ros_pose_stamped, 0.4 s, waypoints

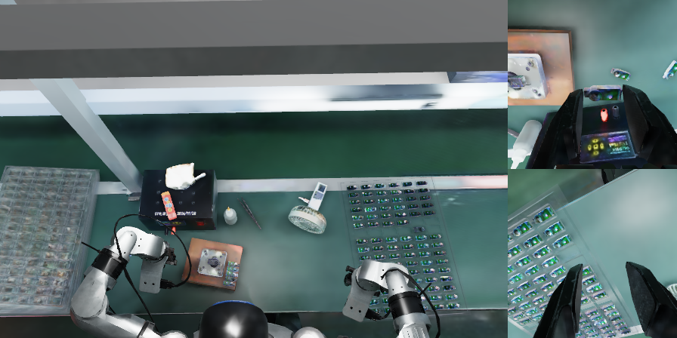R 154 -280 109, -1 0 -100, 41 91 -1, 36. L 225 208 104, 2 2 -100, 16 99 3, 32. Camera 37 -34 1119, 40 1 -92, -1 -100 -1
right_pose: {position: {x: 0.1538, y: -0.2797, z: 0.1086}, orientation: {x: -0.211, y: -0.977, z: 0.003, w: 0.005}}
right_gripper: {position: 0.0361}
left_pose: {position: {x: 0.2251, y: 0.2085, z: 0.1038}, orientation: {x: 0.079, y: 0.997, z: 0.013, w: 0.010}}
left_gripper: {position: 0.0321}

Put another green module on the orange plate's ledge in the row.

right_pose: {position: {x: 0.1540, y: -0.2795, z: 0.1086}, orientation: {x: -0.211, y: -0.977, z: 0.002, w: 0.006}}
right_gripper: {position: 0.0365}
left_pose: {position: {x: 0.2388, y: 0.0626, z: 0.0934}, orientation: {x: 0.086, y: 0.996, z: 0.003, w: -0.003}}
left_gripper: {position: 0.0274}
